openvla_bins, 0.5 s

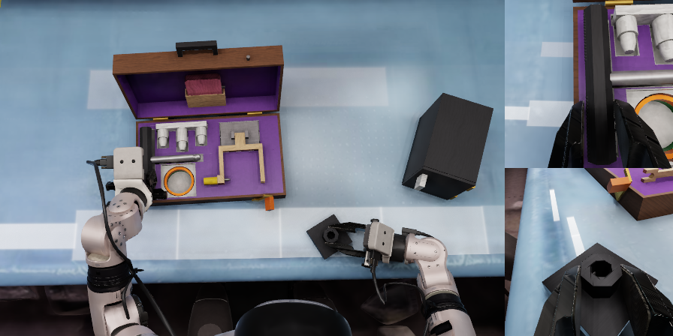R 154 130 914, -93 -14 35, 23 -94 26, 28. L -205 11 920, 0 -40 92, 100 -7 -3, 22. Camera 940, 0 -27 -96

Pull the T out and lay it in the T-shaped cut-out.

128 128 128 128 128 128 0 128 127 130 119 129 129 0
